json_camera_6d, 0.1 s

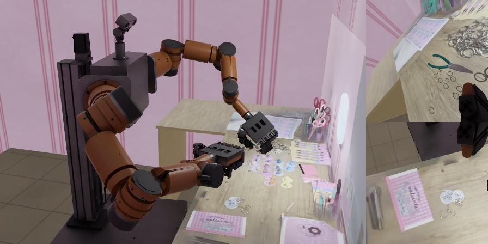R 137 210 1587, -14 86 49, -95 2 -30, 51, tips -96 -73 150, -104 -125 153, -80 -143 151, -37 -90 44, -19 -109 35. L 399 141 2053, 4 57 82, 94 24 -22, 50, tips -95 74 149, -101 119 141, -80 144 150, -37 91 42, -18 109 34. Base. Camera 856, 0 -94 -34
{"right": {"position": [0.137, 0.210, 1.587], "rotation": [0.271, 0.513, -0.815, -0.953, 0.021, -0.303], "gripper": 0.051, "thumb": [-0.096, -0.073, 0.150], "index": [-0.104, -0.125, 0.153], "middle": [-0.080, -0.143, 0.151], "ring": [-0.037, -0.090, 0.044], "little": [-0.019, -0.109, 0.035]}, "left": {"position": [0.399, 0.141, 2.053], "rotation": [0.326, -0.783, 0.530, 0.945, 0.244, -0.220], "gripper": 0.050, "thumb": [-0.095, 0.074, 0.149], "index": [-0.101, 0.119, 0.141], "middle": [-0.080, 0.144, 0.150], "ring": [-0.037, 0.091, 0.042], "little": [-0.018, 0.109, 0.034]}, "base": [0.000, 0.000, 0.000]}

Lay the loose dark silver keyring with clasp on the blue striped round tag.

{"right": {"position": [0.137, 0.212, 1.587], "rotation": [0.271, 0.513, -0.814, -0.953, 0.023, -0.303], "gripper": 0.050, "thumb": [-0.096, -0.073, 0.150], "index": [-0.104, -0.125, 0.153], "middle": [-0.079, -0.142, 0.151], "ring": [-0.037, -0.090, 0.043], "little": [-0.019, -0.109, 0.034]}, "left": {"position": [0.399, 0.137, 2.052], "rotation": [0.325, -0.785, 0.528, 0.945, 0.246, -0.215], "gripper": 0.050, "thumb": [-0.095, 0.074, 0.149], "index": [-0.102, 0.120, 0.142], "middle": [-0.080, 0.145, 0.150], "ring": [-0.037, 0.091, 0.042], "little": [-0.018, 0.109, 0.035]}, "base": [0.000, 0.000, 0.000]}
